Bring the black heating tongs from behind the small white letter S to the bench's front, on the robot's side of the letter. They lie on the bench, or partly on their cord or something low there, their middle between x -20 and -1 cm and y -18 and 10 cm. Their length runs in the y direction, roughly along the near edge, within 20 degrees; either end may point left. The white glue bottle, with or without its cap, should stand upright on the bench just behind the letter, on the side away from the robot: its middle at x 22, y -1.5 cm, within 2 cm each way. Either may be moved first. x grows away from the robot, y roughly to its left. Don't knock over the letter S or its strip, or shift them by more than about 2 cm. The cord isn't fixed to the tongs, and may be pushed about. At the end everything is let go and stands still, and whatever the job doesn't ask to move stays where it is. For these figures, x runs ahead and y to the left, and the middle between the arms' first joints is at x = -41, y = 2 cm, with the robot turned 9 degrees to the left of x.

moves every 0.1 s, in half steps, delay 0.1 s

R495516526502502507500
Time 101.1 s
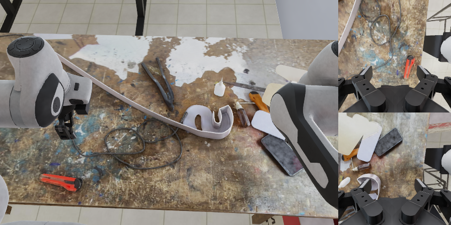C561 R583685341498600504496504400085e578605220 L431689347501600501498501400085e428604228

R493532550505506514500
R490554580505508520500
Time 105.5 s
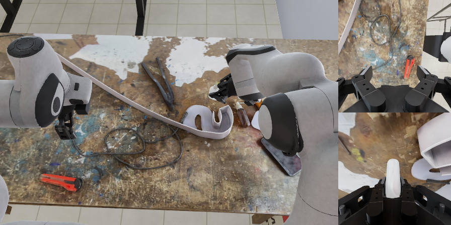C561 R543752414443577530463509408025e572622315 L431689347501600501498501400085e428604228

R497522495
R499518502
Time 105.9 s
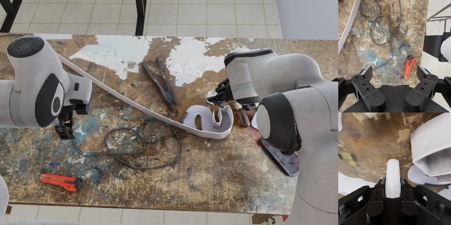C561 R543755413443576530463509408025e571623316 L431689347501600501498501400085e428604228

R499504502
R499504502
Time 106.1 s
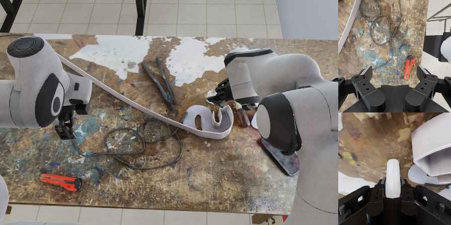C561 R543755413443576531463509408025e571623316 L431689347501600501498501400085e428604228

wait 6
R502502501500500500532 L516510523500508500500
R502502501500500500532 L535522545500518500500
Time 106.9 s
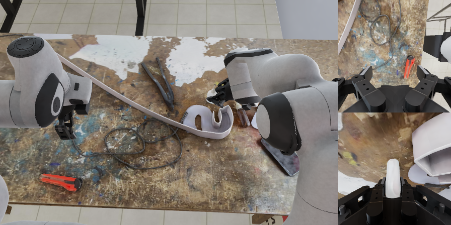C561 R543755413443576531463509408025e571623317 L432689348501600501496501400085e427603230

R502502501500500500532 L557538574498526499500
R502498501500500500523 L564542584498530499500
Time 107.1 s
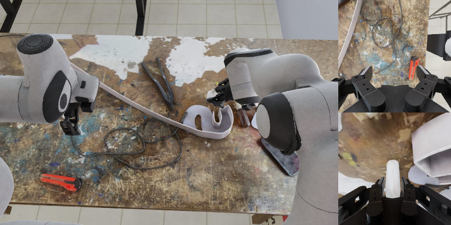C561 R543756413443576530463509408043e571623317 L438693355500600501486501401085e427600239

R512480495500500500514 L564540590500532500500
R525466486500500500505 L566540591500532500500
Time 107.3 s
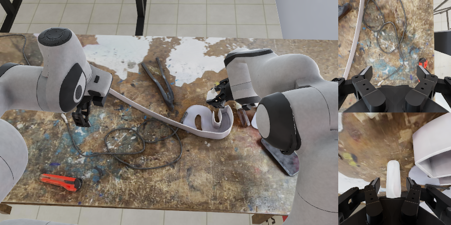C561 R543755413443576531463509408057e572622316 L444697364500600501474501403085e428597250

R542444474 L566542591498534499500
R550434470 L568544591498534499500
